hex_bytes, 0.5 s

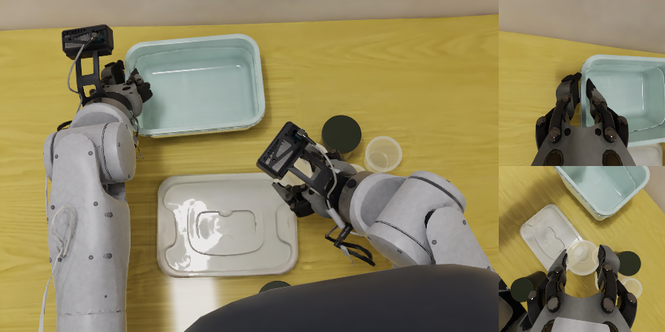R 58 880 206, -55 73 41, 59 0 80, 52. L -192 936 377, 3 69 72, 98 -15 10, 8. Camera 1008, 0 97 24, 100 0 0

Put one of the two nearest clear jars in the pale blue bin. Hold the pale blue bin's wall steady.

B0F847A2895F810690E72800800800800800800FFF
